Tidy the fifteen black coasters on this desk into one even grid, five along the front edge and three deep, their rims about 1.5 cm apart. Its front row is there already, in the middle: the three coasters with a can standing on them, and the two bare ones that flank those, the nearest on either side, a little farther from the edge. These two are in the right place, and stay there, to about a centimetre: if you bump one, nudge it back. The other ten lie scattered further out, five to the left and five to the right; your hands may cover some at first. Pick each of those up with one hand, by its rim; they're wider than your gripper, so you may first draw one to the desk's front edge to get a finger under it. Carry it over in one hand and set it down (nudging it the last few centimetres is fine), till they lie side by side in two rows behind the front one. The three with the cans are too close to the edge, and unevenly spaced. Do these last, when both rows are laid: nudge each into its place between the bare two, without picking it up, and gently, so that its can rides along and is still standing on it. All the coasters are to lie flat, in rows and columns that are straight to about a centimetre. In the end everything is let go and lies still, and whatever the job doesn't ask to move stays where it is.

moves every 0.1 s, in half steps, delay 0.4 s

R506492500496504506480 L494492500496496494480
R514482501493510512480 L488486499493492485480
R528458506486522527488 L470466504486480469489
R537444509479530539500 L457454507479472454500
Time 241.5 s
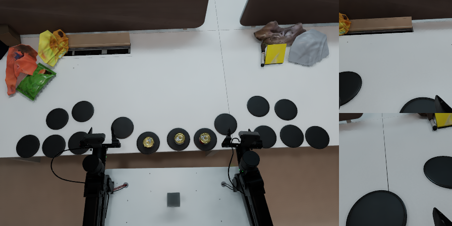C573 R575749307499531595599510498088 L423742304494517598600506505088

R545438517477538546500 L447448512478464442500
R547444521474542550500 L447452514478460438500
R548454528476546552500 L443460518481456436500
R550458530478548553500 L440464522482454439500
R556466534480550553500 L434472525484452439500
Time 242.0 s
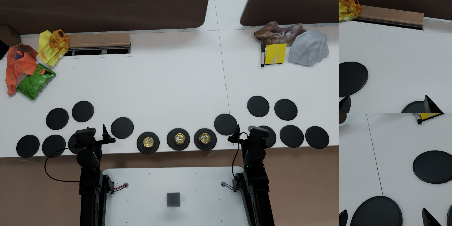C573 R582740309509543590593528477068 L415734305484533593596483522069

R560470536482550551500 L432476525486450441500
R563480537484552549500 L428484525488448443500
R565486537484554549500 L424492523490446443500
R574494535487556547500 L418500520492444445500
R578500534489556547500 L416504520492444445500
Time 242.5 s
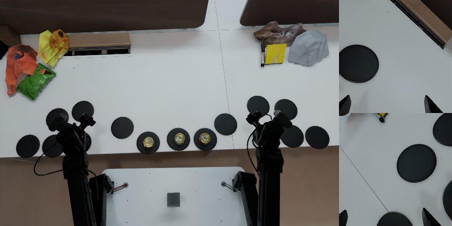C573 R596729318521565573559551438068 L400726311473557578563450559069

R582510530491556545500 L415512516494442447500
R584516528491558545500 L413520512494440449500
R587526520491558543500 L410530503494438449500
R589532517491560541500 L408534501494438451500
R594540509493562542500 L408542493495436454500
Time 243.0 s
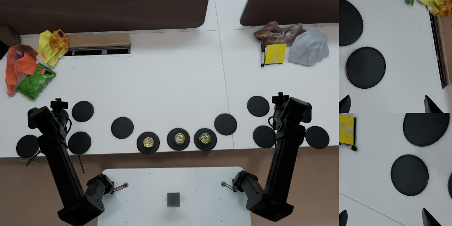C573 R615728327524580555506555417068 L380726317470575559507440580069

R594544503493562542500 L409548489495436454500
R595552493493562540500 L409556479495434456500
R593558489493562540500 L410560473495434458500
R594564481495564538500 L414566466495434458500
R592568475495564538500 L417570462495432458500
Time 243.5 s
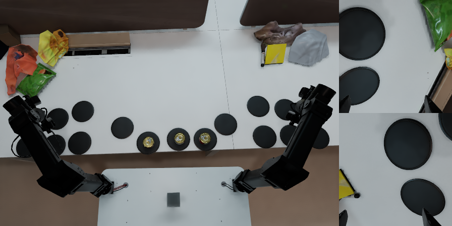C573 R638736332520590538450543424068 L357735318476588541448452571069

R587572464495564538500 L423576452495432458500
R583576458493564538500 L426580446495432460500
R569570457494558534500 L440572447494438466500
R555562458496550530500 L453564452494446469500
R530540470498534522500 L474542466498462478500
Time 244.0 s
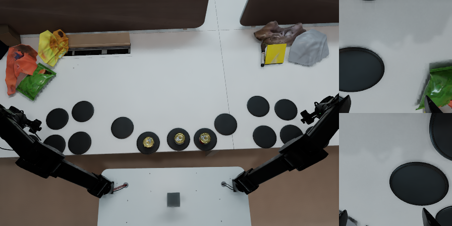C573 R662752328509596526411520459068 L334752312488595528408478533069

R518526479499524514500 L488528475497476484500
R503508490499512508500 L499508488499488492500
R496500498500504506500 L504500494498494496500
R492496499 L506498496
R492498497 L506498496
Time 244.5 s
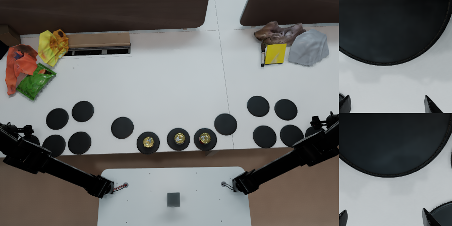C573 R676766320500598521400502492068 L323766302498598522400498498069

R492500497 L506498496
R492500497 L506498496
R494498498 L504498496
L504498498
hold
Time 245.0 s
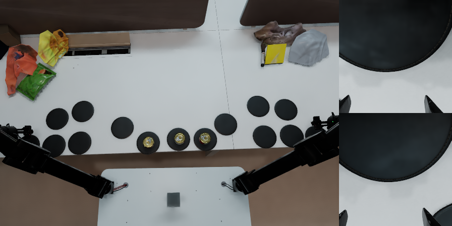C573 R676766320499598521400501493068 L322766302498598522400499496069

hold
hold
R502524498 L498518502
R506548498 L498540504
R506548498 L496542504
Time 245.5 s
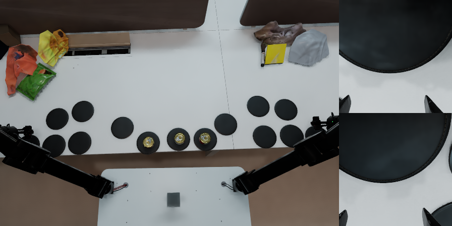C573 R675766320498598521400499493068 L323766302500598521400501495069

R506534500 L494536502
R504520500 L494526502
R502518500 L494522500
R502512494 L497516492
R501508490 L499510486
R504506476 L498506468
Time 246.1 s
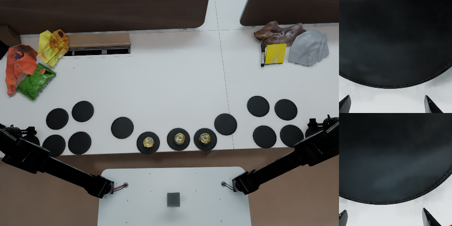C573 R676774320498598521400499494068 L323773302499598521400500495069

R503506462 L500506452
R505506458 L498506452
R503506464 L499506462
R502504478 L500504478
R501502484494500498500 L499502486
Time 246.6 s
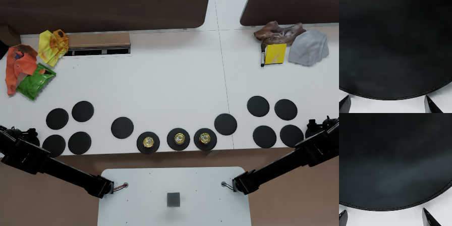C573 R676775318498597524400500494068 L324774298499598522400500494069

R501496486494500498500 L499496490
R501488486494500498500 L499488490
R501478482498494494500 L497478486500510506500
R501466482503486488500 L497468484505518512500
R504468472514466475500 L496472474512536525500
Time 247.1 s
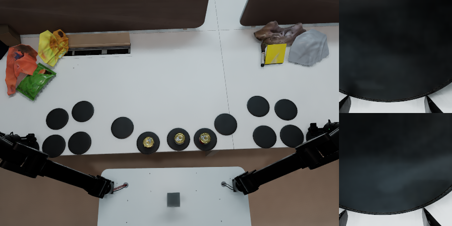C573 R676775315498597524400500494068 L324774294499597522400501494069

R508476467523448466500 L496480468519552536500
R513478457531432454508 L491480459527568548507
R515474455536422444508 L487476457532578556507
R513470455538416441508 L487472457534584561508
R513470459539412439500 L491472457534588563505
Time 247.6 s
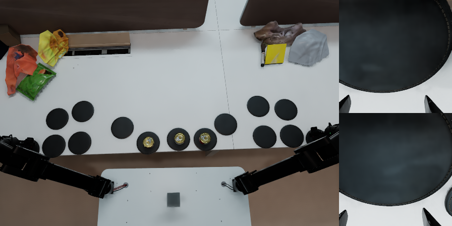C573 R675770309503596529403510478068 L325769289493596528401490512069

R509472459537412438506 L495472460533590565507
R503472456539412439505 L499474458533590565505
R501486458538414443506 L503488460532586560506
R495502460536418448500 L509502461530582554500
R492500473527438460500 L508500473525562542500
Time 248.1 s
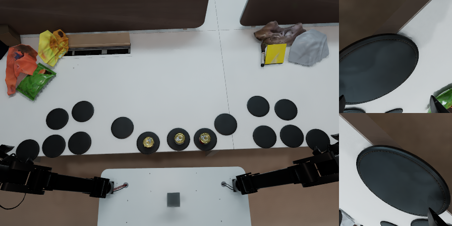C573 R678765296511578561442555440080 L324764276483579559436445554081

R489490485520456469500 L509492485520544532500
R492488497513476483500 L504488498513524519500
R496492502509488493500 L502492504509510509500
R498496504506496496500 L500496504508504505500
R500496504 L498498502506502502500
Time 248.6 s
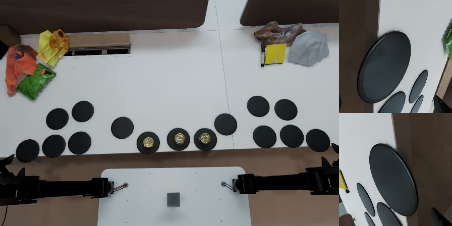C573 R678764287497560580497580440085 L324763267495561579491421560087

R500496504 L498498502
R500496504 L496498502
hold
hold
hold
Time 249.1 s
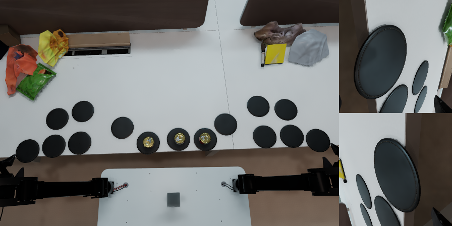C573 R678763287495558581502581442085 L325763267497559581497419559087

hold
R500524496500500500483 L502526498500498500482
R500550494500500500483 L504550496500498500482
R500562500500500500467 L504562502500498500467
R499560508498500500475 L501556508500500500476
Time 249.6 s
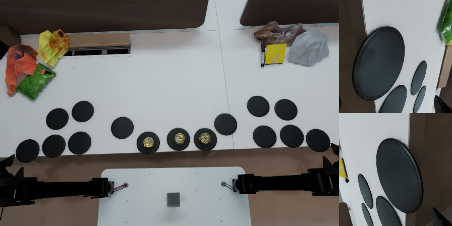C573 R678763287495557582503582443085 L324762267496558582498418558087

R500538524498500498465 L496534524500500502466
R500522534500500500477 L496520534500500502477
R500510526500502502472 L496508530500500502472
R501504516500502502483 L497500518500498500483
R502502504498502502483 L498496506500498500483
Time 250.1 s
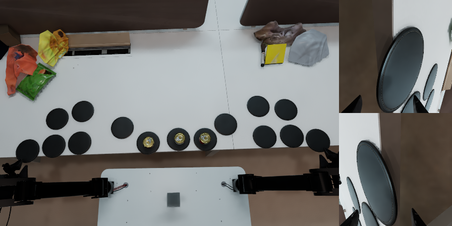C573 R677773288495557582504582443037 L326774268496557582497418557037

R502502502496500500487 L498502500496500500486
R502506500494500500488 L500510496492500501488
R502506498494500500488 L500514494490500499489
R502506498494500500490 L500516494488500499489
R502508498494500500490 L500514494490500499490
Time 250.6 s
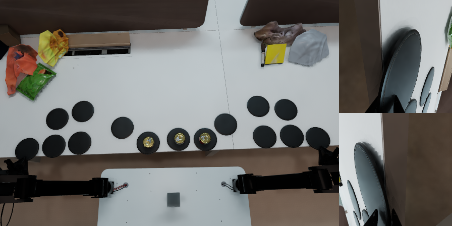C573 R677774292495555584503584445012 L325773273496553584497416553012

R500496498494500502490 L500502494490500499490
R500484500494502502490 L500490496490500499490
R499456508 L502460504492500499490
R497434516 L503436514
R492418529498500500491 L506412531
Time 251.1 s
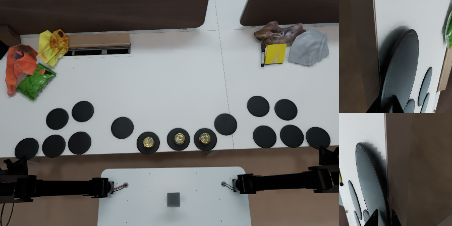C573 R677773293495555583503584445012 L325772273495554584497416554012

R487412539498500502493 L509404543502498498493
R481424547 L516414553
R476430552 L520422562508500497500
R483456535 L513446545512500497500
R493480516 L506468523512500497500
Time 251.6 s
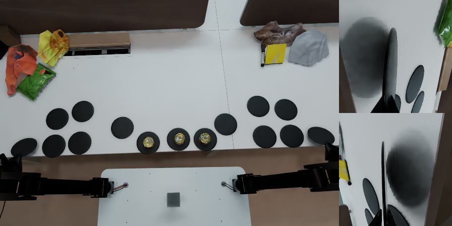C573 R677759298496558582505582442004 L325759277495560580499420560004

R502494500 L499478508512500499497
R500494500 L499478508512500501497
R500494500 L501478508514502501497
R500494500 L501478508514502501497
R500494502 L501480508512502501497
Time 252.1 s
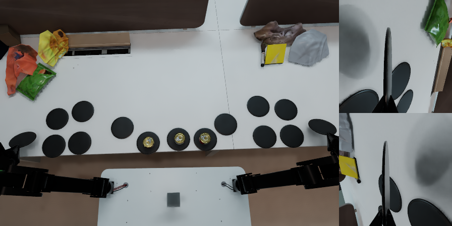C573 R673751304495559581503581441004 L327752284496562578497422562004

R500494502 L501484508508502501497
R500494504 L502490504
R500496502 L502494502
hold
hold
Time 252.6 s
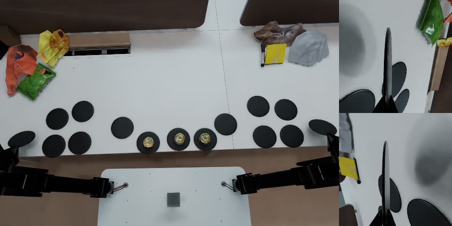C573 R674750304495558581503581442004 L327750284496559581497419559004

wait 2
R491498511 L511498517
R484498523 L520498534
R464496548 L547498576500504500497
R449496568 L569500605500506500497
R438496582498500500497 L587498623500506500497
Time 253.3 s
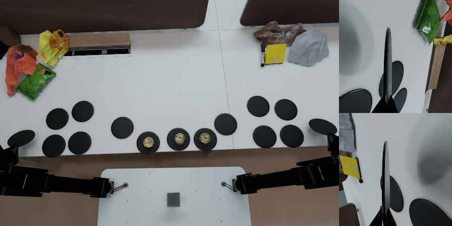C573 R673750305495557582503582443004 L328749285496558582497418557004

R438496582 L589498623498502500497
R436500580498502500497 L594502619498500500497
R436500578 L596502617498500502497
R432502577 L602502612498500502497
R432500575 L604500608500498502497
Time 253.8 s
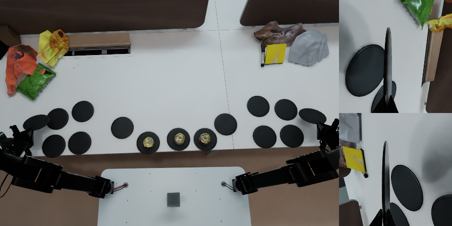C573 R659748321492556582504583444004 L347748309503556583501417556004

R430500573498504498497 L611502602500498502497
R429500571 L613502598500498502497
R427502567498506496497 L618502593500498502497
R425502567498506496497 L620502589500498502497
R423502565500506496497 L626502583502498500497
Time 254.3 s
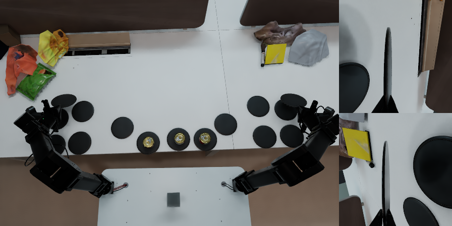C573 R640748339490556582504583444004 L376748336508557582505418557004

R423502563500508498497 L629504580502496500497
R422502558500508498497 L631504574502496502497
R420502558500508496497 L631502572502496502497
R418504554502508496497 L634504564502496502497
R418506554502506496497 L638506558504496500497
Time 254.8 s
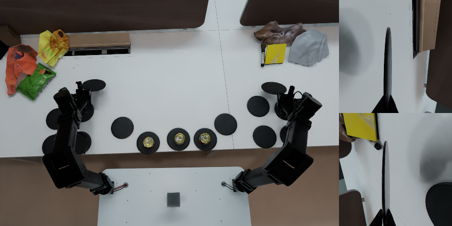C573 R618749354489557581505582443004 L410749355515558580509419557004

R416512550500508498497 L643508551504498500497
R414512548500508498497 L643508547
R414508548502508496497 L646510539504496502497
R414510548502508496497 L646512531504498502497
R417518542502508498497 L641520522
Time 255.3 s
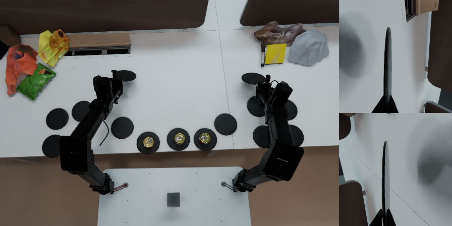C573 R595750366488558581506582442004 L446750368519558579512419557004

R417522538504508498497 L637526516500496502497
R438524530504508496497 L612532508500494502497
R452524527504508496497 L588534504502492500497
R476520520504508496497 L548530505502490502497
R495516514504510496497 L523524508504490502497
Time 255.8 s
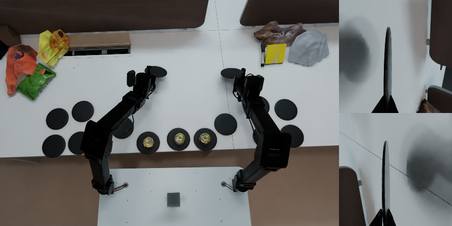C573 R571755374487559580506581442004 L484753374523558578516418556004

R505508510504508496497 L501514510504490502497
R510508507504508496497 L493510510506490500497
R510508505502506496516 L493502508506492500517
R510504505502506496516 L493502508504492502517
R510500505502506496512 L494504506504492502512
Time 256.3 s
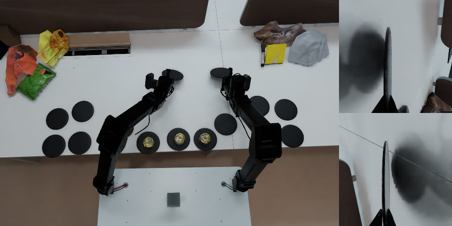C573 R563760377487558581506582443004 L498760373523559577516419557004

R510502505502506496500 L494504506504492502500
R510502505502506496500 L494504506502494502500
R510502505502506496500 L494504504
R508502503 L496502502
R504504500500504498522 L496502502502498500521
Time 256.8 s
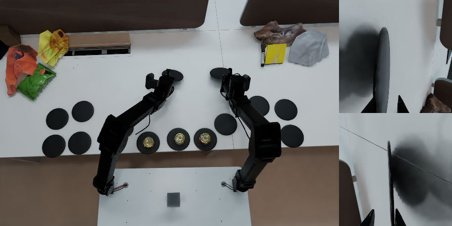C573 R563760377488558581506582443018 L498760374522558579515418556019

R502506500500502500522 L498504502502498500521
R500508500500500500533 L500508500500500500533
R500510500500500500522 L500510500500500500523
R500510498500500500533 L500510498500500500533
R500510498500500500523 L500510498500500500523
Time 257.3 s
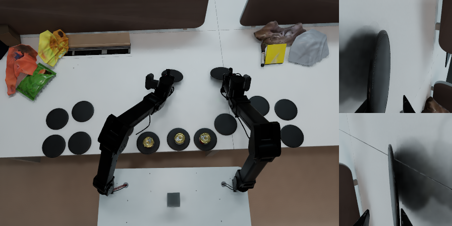C573 R564761378491557582506582443039 L497760375520557580514418555039

R500508494500500500518 L498508494500500500517
R501506490500500500507 L499506488500500500507
R501502482 L497504480
R502496478 L498494476
R502486476 L496482476
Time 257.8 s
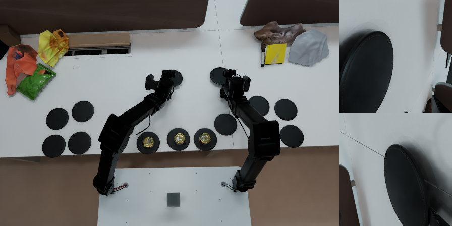C573 R564763377491557582506582443084 L497763374520557580514418555085

R502482474 L494476475
R504474474 L494472475
R504468476 L496468476
R501478484 L499474486
R501494492 L499488492
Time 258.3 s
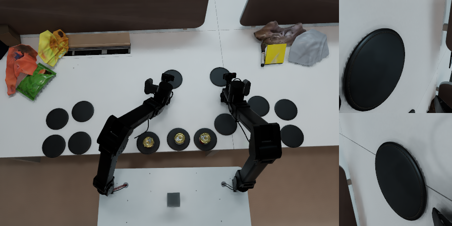C573 R565763372491558581506582443087 L495764369519558579515419556087

R500504494 L498500496
R500502496 L498498496
L498498496
L498498496
L500496498
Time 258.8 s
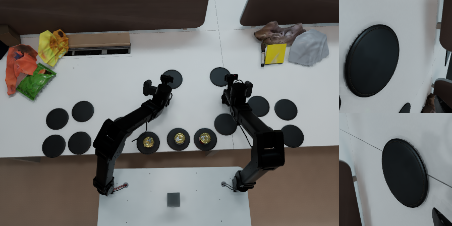C573 R565759369491556582506583444087 L495760366520557580514418555087

L500496498
hold
hold
hold
hold
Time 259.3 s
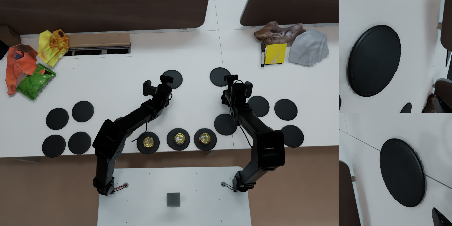C573 R565760369491557582506582443087 L495760366520557579515418556087

R510494499498504504500 L484496501496496496500
R520490495496510506500 L466492502494490494500
R545482489489522513500 L420486500489476485496
R567478483485532519500 L384484498483464481500
R584482476482538525492 L358486492480456476493
R586490470480540527492 L353492485478454472495
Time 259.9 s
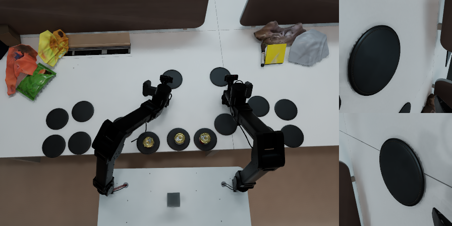C573 R566759368491558581503581442087 L493759366519558579512418557087

R585496464478540528491 L353500475476454470494
R581498462478540528495 L354504469476454470500
R581504460478540528494 L356508461476454470494
R579506458478540528500 L359510456476454470495
R579508456480540529494 L361512450476454472493
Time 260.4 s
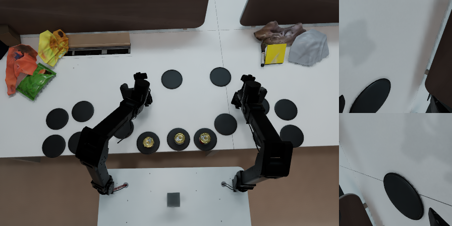C573 R585755362504568573472571435078 L460754364502566575476428565078

R576508453480540529495 L364514444476456472500
R574512451480540529500 L368518436476456470500
R574516451480540529500 L371520430476454470500
R572522447478540530500 L373522425476454470500
R570522445478540530500 L377520421476454468500
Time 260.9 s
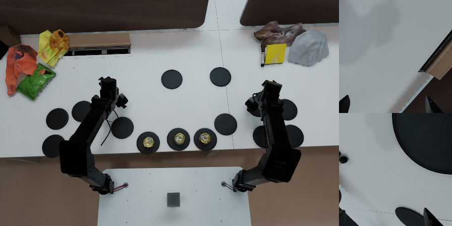C573 R605755353512580558438552441069 L425754354491578561438447558068

R566524443478540530500 L382518417478454468500
R564528443478542530500 L386520415478456470500
R561530440478542530500 L390528408478456470500
R561530438480542531500 L393532402478454468500
R557532436482536529500 L399534398480458470500
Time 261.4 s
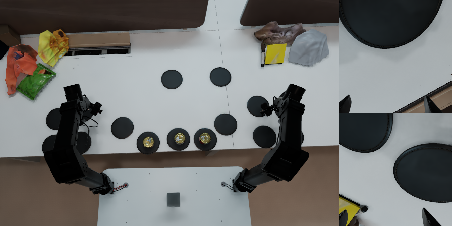C573 R623758341511590541413529460068 L393757337488590543411471535068

R555534436482532527500 L405536397482464473500
R546532445487524519500 L423536406485476479500
R538530453491516513500 L436534417491486483500
R522522468497506510500 L462526445497496490500
R512516479500502506500 L478520466498500494500
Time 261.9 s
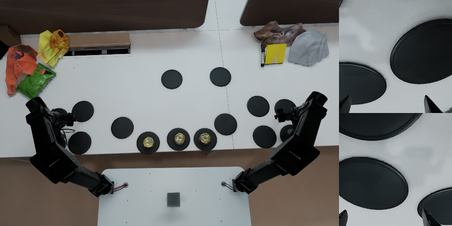C573 R639764327503597525401507487068 L365762315494597525400493501068

R501510492 L495512488
R496508498 L502510496
R496506500 L504508498
R496506498 L504508498
R494506498 L504508498
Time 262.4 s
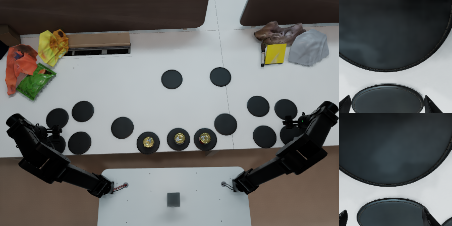C573 R646768320501598521400502495068 L354767302497598521400498495068

R496504498 L504504498
R496504498 L504502498
hold
hold
hold
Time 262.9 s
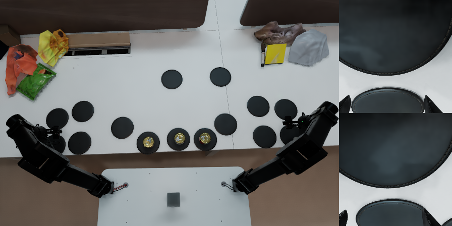C573 R646768320500598522400501495068 L355767302498598521400499495068

hold
R500514500 L500516500
R500528500498498502500 L500530502
R502530502 L498532502
R504524502 L496522504
R504516502 L496516504
R504514502 L498514504
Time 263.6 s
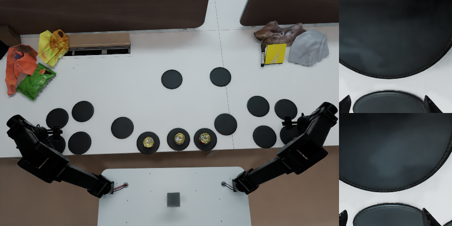C573 R645771320498598520400499494068 L355770302500598520400501495068

R502506496 L498508498
R503502488 L499502492
R504504468 L500502476
R506504450 L501502462
R506504448 L501502458
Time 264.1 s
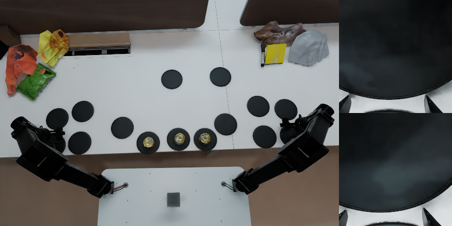C573 R645775320498598521400499494068 L355774302499598521400500495068

R503504458 L500502466
R502502474 L500502478
R501500482 L501500486
R501494488 L501492490
R501486488 L501486490
